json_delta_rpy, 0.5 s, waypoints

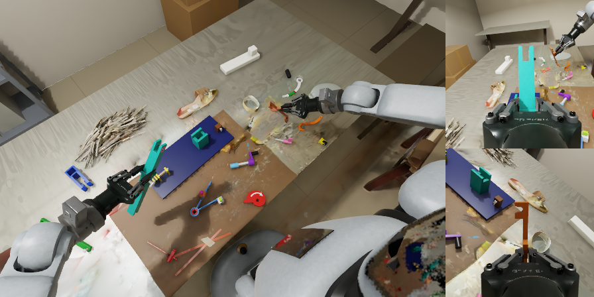R 474 -377 175, 66 34 -67, 68 -64 35, 9. L 463 174 318, 35 -84 -41, -94 -33 -12, 28. Camera 138 129 960, 36 -24 -90, -55 -83 0

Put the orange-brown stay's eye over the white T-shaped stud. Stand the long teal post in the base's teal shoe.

{"right": {"position": {"x": 54.8, "y": 154.1, "z": 0.3}, "rotation": {"roll": 25.8, "pitch": -8.6, "yaw": -22.7}, "grip": 0.00}, "left": {"position": {"x": 100.2, "y": -166.1, "z": 55.4}, "rotation": {"roll": -25.9, "pitch": -2.9, "yaw": -2.3}, "grip": 0.00}}
